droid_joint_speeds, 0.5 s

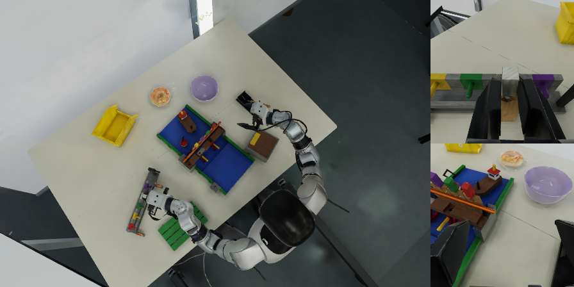R joints -43 -46 -7 -3 27 58 39, 403 -186 170, 76 49 -42, 55 -84 2, 82. L joints -34 23 20 -17 -43 63 49, 380 312 132, 78 52 -35, 55 -83 -1, 12. Camera 117 177 1215, 24 -18 -95, -61 -79 0

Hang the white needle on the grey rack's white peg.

[0.00, 0.00, 0.00, 0.00, 0.00, 0.00, 0.00, 0.00, -0.02, 0.03, -0.02, 0.10, 0.03, -0.07, -0.06, 0.63]
